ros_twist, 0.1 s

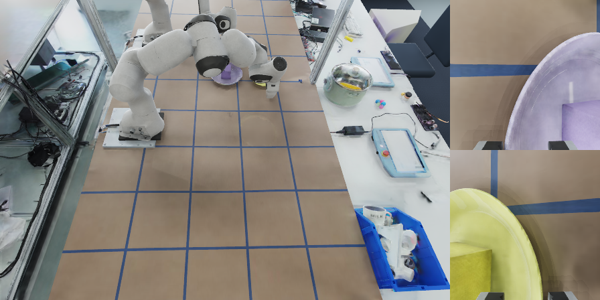R 638 -76 41, 1 49 -87, 0 -87 -49, 28. L 413 117 44, -1 -42 -91, -1 -91 42, 29. Camera 335 -1138 1010, 4 53 -85, 100 -3 3

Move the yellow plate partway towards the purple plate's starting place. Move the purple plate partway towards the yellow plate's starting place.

right_twist: {linear: {x: -0.005, y: -0.039, z: 0.073}, angular: {x: 0.00, y: 0.00, z: 0.00}}
right_gripper: {position: 0.028}
left_twist: {linear: {x: 0.000, y: 0.037, z: 0.086}, angular: {x: 0.00, y: 0.00, z: 0.00}}
left_gripper: {position: 0.029}
